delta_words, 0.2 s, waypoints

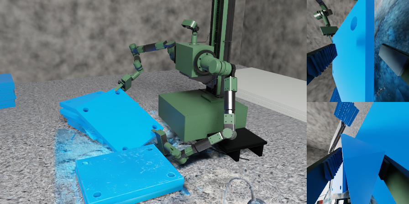R -292 649 2023, -66 45 -60, -8 75 66, 53. L 9 868 1688, -46 5 89, 20 98 4, 83. Camera 965, 0 34 94, 100 0 0

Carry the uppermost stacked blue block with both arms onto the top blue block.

R right 2 up 6 near 5 tipright 1 close 42 L right 0 tipaway 0 close 1
